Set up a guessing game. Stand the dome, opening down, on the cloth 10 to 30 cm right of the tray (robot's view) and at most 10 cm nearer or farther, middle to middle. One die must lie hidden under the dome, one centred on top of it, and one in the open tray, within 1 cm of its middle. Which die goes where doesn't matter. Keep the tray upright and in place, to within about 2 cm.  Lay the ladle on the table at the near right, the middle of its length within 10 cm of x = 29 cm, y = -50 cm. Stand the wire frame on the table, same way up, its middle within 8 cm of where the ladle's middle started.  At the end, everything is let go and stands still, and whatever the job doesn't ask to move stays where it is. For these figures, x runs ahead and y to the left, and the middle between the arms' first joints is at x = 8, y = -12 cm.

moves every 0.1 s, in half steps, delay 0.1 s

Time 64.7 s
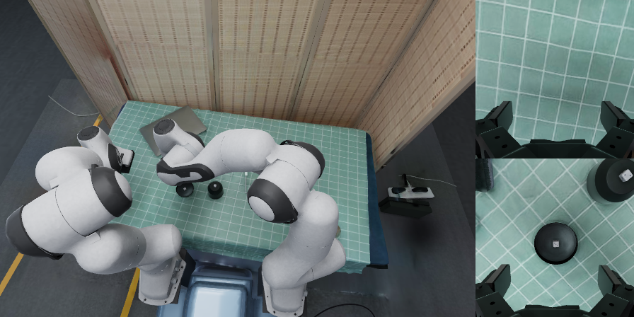C560 R449753374500600500559499420085e536635314 L386761373500600500494500400085e427624292

hold
hold
hold
hold
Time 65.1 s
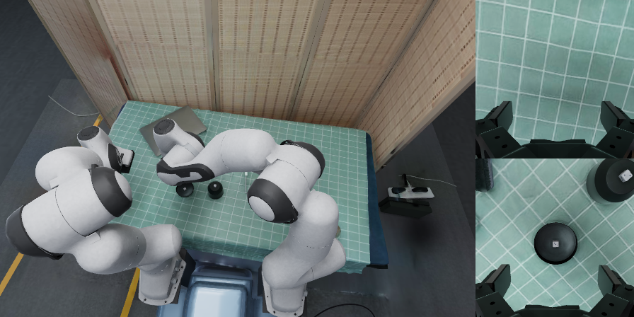C560 R449752374500600500559499420085e536635314 L386761373500600500494500400085e427624292

hold
hold
hold
hold
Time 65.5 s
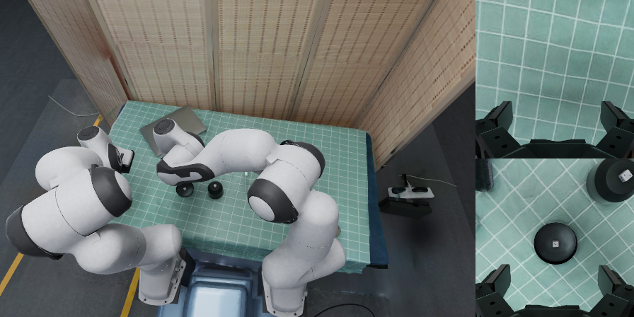C560 R449752374500600500559499420085e536635314 L386761373500600500494500400085e427624292

done
